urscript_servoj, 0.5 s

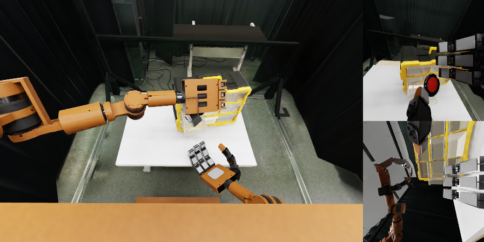R joints 82 -83 -105 -82 35 29 139, 436 -168 164, 59 19 79, -7 -96 28, 75, tips -133 -43 139, -178 -130 131, -155 -159 127, -129 -184 116. L joints -152 -87 -7 68 -131 -10 -61, 555 -82 338, 58 38 -72, 77 -56 32, 50, tips -133 55 132, -153 124 127, -119 142 124, -93 165 113. Torso joints 622. Camera 86 -1 857, 59 -2 -80, 0 -100 2
servoj([1.4249, -1.4466, -1.8286, -1.4356, 0.6122, 0.5131, 2.4296]) # right
rq_move(88) # right
set_thumb([-0.133, -0.043, 0.139]) # right
set_index([-0.178, -0.130, 0.131]) # right
set_middle([-0.155, -0.159, 0.127]) # right
set_ring([-0.129, -0.184, 0.116]) # right
servoj([-2.6583, -1.5190, -0.1281, 1.1900, -2.2859, -0.1821, -1.0568]) # left
rq_move(150) # left
set_thumb([-0.133, 0.055, 0.132]) # left
set_index([-0.153, 0.124, 0.127]) # left
set_middle([-0.119, 0.142, 0.124]) # left
set_ring([-0.093, 0.165, 0.113]) # left
set_torso([0.622])

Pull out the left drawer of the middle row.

servoj([1.4256, -1.4421, -1.8360, -1.4288, 0.6222, 0.5054, 2.4271]) # right
rq_move(90) # right
set_middle([-0.155, -0.159, 0.126]) # right
servoj([-2.6441, -1.6179, -0.1024, 1.0047, -2.0953, -0.4454, -0.7388]) # left
rq_move(152) # left
set_thumb([-0.133, 0.056, 0.132]) # left
set_middle([-0.119, 0.141, 0.123]) # left
